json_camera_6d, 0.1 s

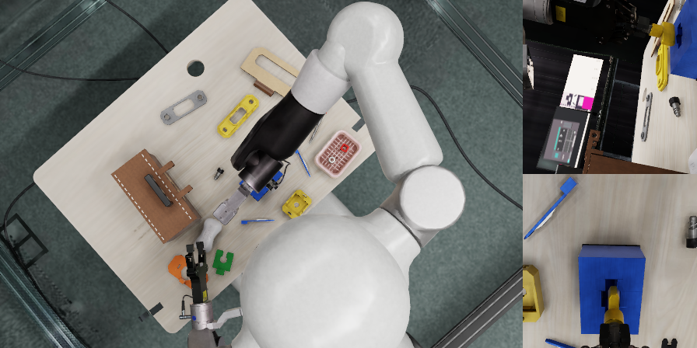R -2 7 1315, -1 6 100, -74 -67 3, 9. L -169 192 1305, -11 -99 5, 24 3 97, 60. Camera 1421, 0 -6 -100
{"right": {"position": [-0.002, 0.007, 1.315], "rotation": [-0.673, 0.737, -0.053, -0.739, -0.673, 0.032], "gripper": 0.009}, "left": {"position": [-0.169, 0.192, 1.305], "rotation": [0.966, -0.118, -0.232, 0.236, 0.026, 0.971], "gripper": 0.060}}

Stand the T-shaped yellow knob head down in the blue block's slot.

{"right": {"position": [0.000, 0.010, 1.322], "rotation": [-0.669, 0.740, -0.060, -0.743, -0.669, 0.030], "gripper": 0.000}, "left": {"position": [-0.168, 0.192, 1.305], "rotation": [0.966, -0.116, -0.233, 0.237, 0.026, 0.971], "gripper": 0.061}}
